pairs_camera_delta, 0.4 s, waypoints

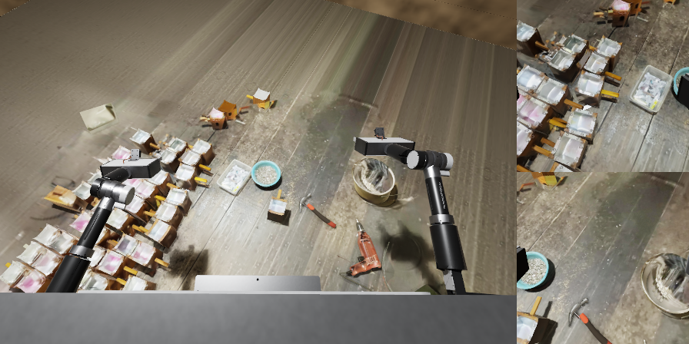R 407 -121 917, 0 -31 95, 100 0 0, 82. L -412 -49 916, 0 -31 95, 100 -1 -1, 82. Base. Camera 1449, 0 -49 -87

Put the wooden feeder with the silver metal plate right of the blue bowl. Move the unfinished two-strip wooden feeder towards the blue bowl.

R: position x=+0 y=-1 z=+0 rotation rx=+0.0 ry=+0.0 rz=+0.1 | L: position x=-1 y=-1 z=+0 rotation rx=+0.0 ry=+0.0 rz=+0.1 | base forward=+20 left=+2 turn_left=+0.0
